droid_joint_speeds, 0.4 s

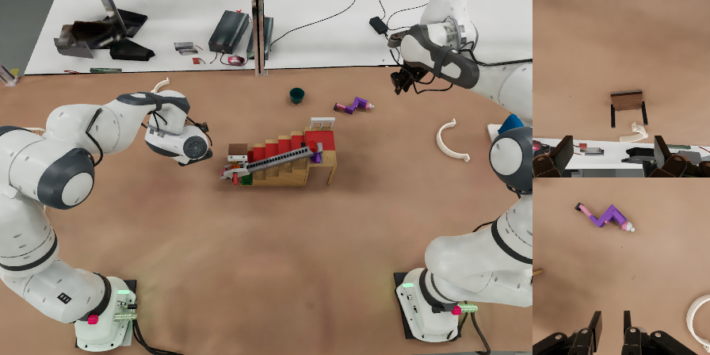R joints -24 16 30 -100 -7 113 -11, 621 -480 286, 0 1 -100, 35 -94 -1, 27. L joints -33 22 2 -124 87 144 56, 594 287 121, 66 29 -69, -35 93 6, 85. Camera -157 -10 1206, 44 0 -90, -2 -100 -1

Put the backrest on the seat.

[0.00, 0.00, 0.00, 0.00, 0.00, 0.00, 0.00, 0.70, -0.02, 0.21, 0.11, 0.04, 0.61, -0.19, -0.70, 0.02]
